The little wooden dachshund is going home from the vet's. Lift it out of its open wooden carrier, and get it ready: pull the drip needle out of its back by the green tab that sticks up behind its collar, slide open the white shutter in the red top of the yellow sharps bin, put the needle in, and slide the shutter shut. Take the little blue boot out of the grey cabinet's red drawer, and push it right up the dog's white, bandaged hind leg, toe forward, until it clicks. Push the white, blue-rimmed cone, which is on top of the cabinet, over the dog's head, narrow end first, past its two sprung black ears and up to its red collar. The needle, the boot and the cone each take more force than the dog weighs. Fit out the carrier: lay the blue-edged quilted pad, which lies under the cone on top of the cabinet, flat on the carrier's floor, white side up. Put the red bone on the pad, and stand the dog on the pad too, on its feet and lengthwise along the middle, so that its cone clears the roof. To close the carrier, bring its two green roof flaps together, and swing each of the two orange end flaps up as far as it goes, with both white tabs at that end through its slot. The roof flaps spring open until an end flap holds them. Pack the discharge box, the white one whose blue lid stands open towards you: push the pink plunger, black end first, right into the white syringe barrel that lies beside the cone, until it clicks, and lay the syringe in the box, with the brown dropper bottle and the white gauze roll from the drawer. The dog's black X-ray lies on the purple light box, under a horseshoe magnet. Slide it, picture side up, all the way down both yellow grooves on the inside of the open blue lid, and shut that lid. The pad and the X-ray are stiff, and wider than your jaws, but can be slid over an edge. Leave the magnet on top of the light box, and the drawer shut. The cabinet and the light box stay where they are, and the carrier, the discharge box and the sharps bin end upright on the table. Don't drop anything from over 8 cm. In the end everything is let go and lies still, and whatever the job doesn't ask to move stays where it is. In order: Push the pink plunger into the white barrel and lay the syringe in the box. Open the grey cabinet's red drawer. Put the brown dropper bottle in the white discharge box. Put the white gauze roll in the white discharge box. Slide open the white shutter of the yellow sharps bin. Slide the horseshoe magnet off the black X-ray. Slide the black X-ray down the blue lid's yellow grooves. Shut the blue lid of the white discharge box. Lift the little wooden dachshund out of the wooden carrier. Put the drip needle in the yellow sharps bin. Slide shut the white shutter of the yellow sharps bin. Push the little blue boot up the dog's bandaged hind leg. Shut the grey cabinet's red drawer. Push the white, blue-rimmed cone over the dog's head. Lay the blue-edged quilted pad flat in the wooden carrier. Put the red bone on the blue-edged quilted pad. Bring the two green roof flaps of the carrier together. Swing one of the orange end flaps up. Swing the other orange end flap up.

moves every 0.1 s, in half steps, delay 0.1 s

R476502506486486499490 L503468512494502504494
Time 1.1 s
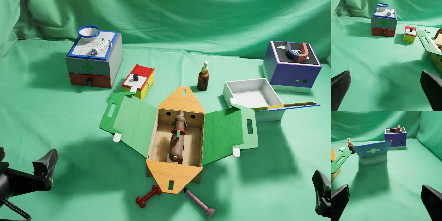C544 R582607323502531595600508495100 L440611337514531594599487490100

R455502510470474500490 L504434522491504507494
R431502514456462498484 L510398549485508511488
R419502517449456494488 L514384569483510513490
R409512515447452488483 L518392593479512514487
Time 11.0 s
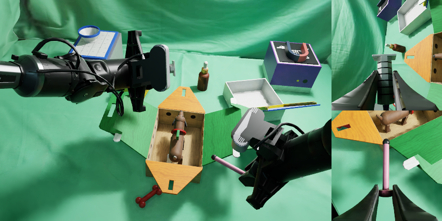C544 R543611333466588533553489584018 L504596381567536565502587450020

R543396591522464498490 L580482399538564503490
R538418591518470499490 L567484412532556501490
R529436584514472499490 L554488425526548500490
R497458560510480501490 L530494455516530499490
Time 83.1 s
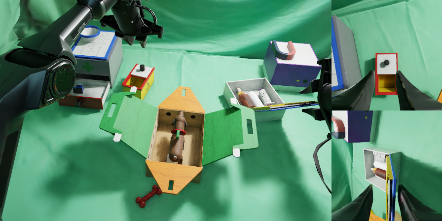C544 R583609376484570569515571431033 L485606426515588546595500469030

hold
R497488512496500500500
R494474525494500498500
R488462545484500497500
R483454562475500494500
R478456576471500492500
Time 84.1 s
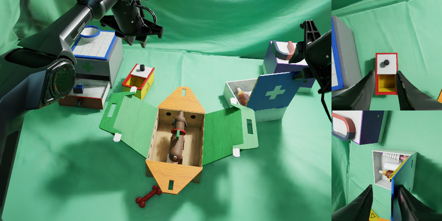C544 R579600398486585551517553417034 L485606426515588546595500469030

R477510588490500495500
R477524586
R479534584500502498500
R480548576
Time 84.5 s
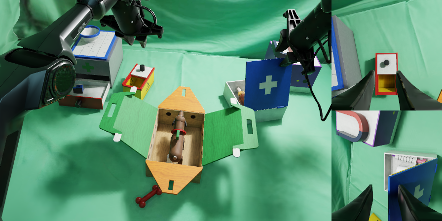C544 R576604413487587547518549414034 L485606426515588546595500469030

R482558570504500498500
R483568560
R484574553
R487564541506500500500
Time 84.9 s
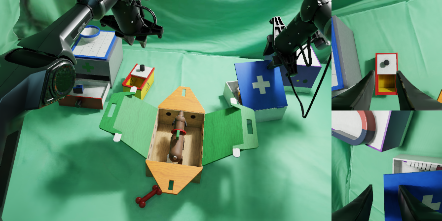C544 R574616423487588546518548414034 L485606426515588546595500469030

R490552531506500500500
R492538523508500499500
R491534517506500500500
R491536513
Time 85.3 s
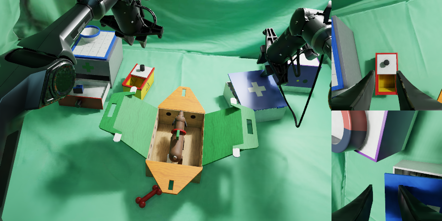C544 R574624427488587548517550415034 L485606426515588546595500469030

R491538511
R491526509
R491512507
R490502505
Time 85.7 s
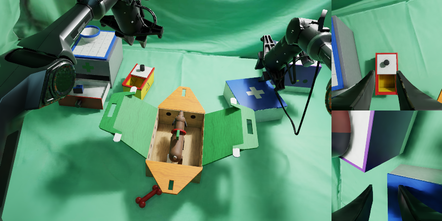C544 R574628427488587548517550415034 L485606426515588546595500469030

R490502503
R490502503
R490502503
R490502501
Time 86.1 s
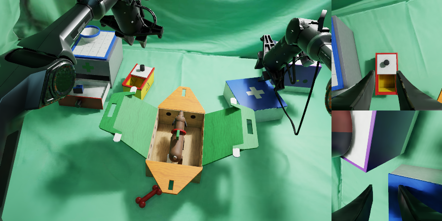C544 R573628428488586549517551415034 L485606426515588546595500469030

R494502500
R496504498
R498502496
R498502498
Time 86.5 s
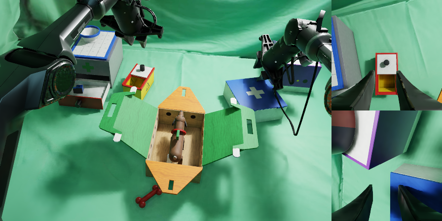C544 R573628428488586550517551416034 L485606426515588546595500469030

R498502498
R498502498
R498502498
hold
R498502498
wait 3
R496472494500498498500
R493440491
R469428460501488488500
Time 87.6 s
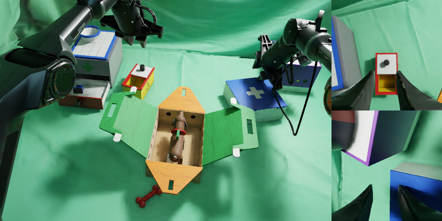C544 R571628427487587547519549415034 L485606426515588546595500469030

R453416438508478477500
R435420417512468469506
R425430412515462467506
R421438412515458465506
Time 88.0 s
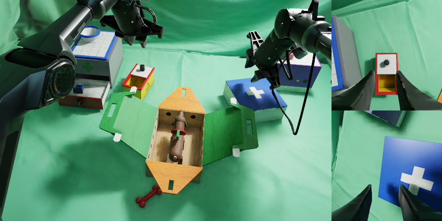C544 R559618413491589545538545419039 L485606426515588546595500469030

R421442412517458464500
R421444412517458464505
R419446412517458464500
R417456412515460467500
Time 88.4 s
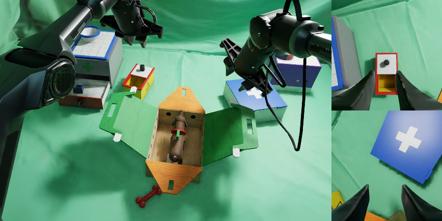C544 R544612395497589546565537434045 L485606426515588546595500469030

R414464411515460467500
R418480406513460467506
R422494402511460465506
R426506400511462465506
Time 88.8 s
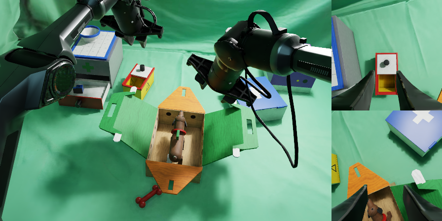C544 R528610378501586550586525455051 L485606426515588546595500469030

R426512400511462467500
R430514403512464469500
R432514407510464471500
R448510426508472475500
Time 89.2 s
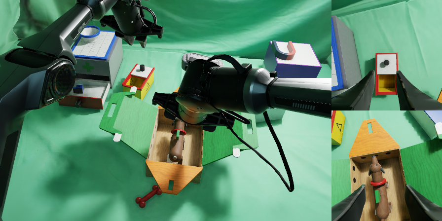C544 R513615360504584554597510479053 L485606426515588546595500469030

R459508443508478479500
R482504473507490487500
R498500494505496494500
R507496507
